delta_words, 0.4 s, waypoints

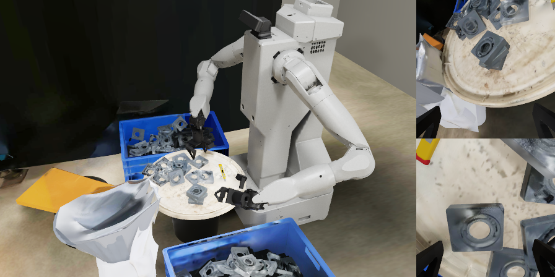R -49 1268 1704, 5 100 -6, -70 -1 -71, 89. L 72 1190 1281, -56 50 66, 79 56 25, 89. Camera 1352, 0 56 83, 100 0 0

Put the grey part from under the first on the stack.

R right 3 down 16 away 21 cw 1 open 1 L right 0 tipaway 0
